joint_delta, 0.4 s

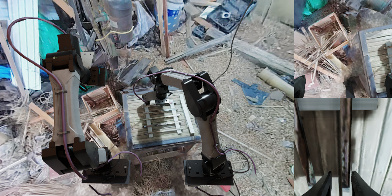R joints 31 125 87 -53 -1 -69, 341 -22 23, -1 1 -100, 99 17 -1, 22. L joints 12 75 91 -79 6 11, 279 270 315, 46 -1 -89, -1 -100 0, 90. Camera -152 38 869, 53 1 -85, 1 -100 -1

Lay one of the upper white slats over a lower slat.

R495473535445499597501
